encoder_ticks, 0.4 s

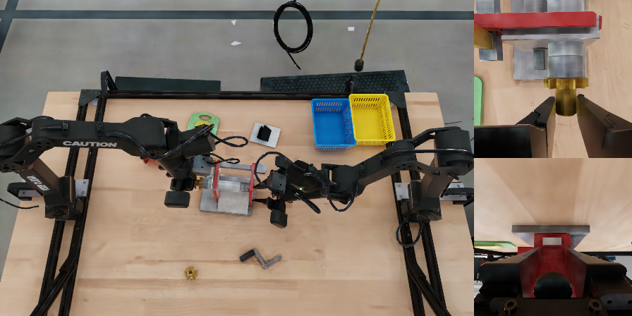R joints -5 103 34 33 1 2, 39 -42 43, 9 81 -58, -99 11 0, 32. L joints 11 94 70 -52 4 16, 43 121 120, -3 -25 -97, -99 10 1, 16. Camera -297 2 1028, 41 1 -91, 1 -100 -1
1994,3220,2437,2427,2060,2067,32,2168,3113,2844,1452,2093,2232,16

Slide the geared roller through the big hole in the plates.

1994,3220,2437,2427,2060,2067,32,2164,3130,2862,1452,2093,2224,0
